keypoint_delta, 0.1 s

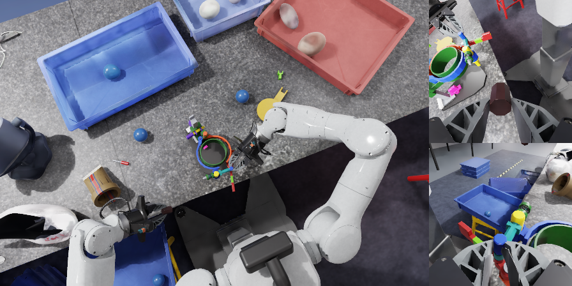R 76 1062 175, -60 53 -60, -73 -4 68, 13. L -174 986 7, 62 74 26, -2 35 -94, 23. Camera 1257, 0 97 24, 100 0 0

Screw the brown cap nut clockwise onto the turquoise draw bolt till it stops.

R500500500491499509510500491 L490533514536454528525476487
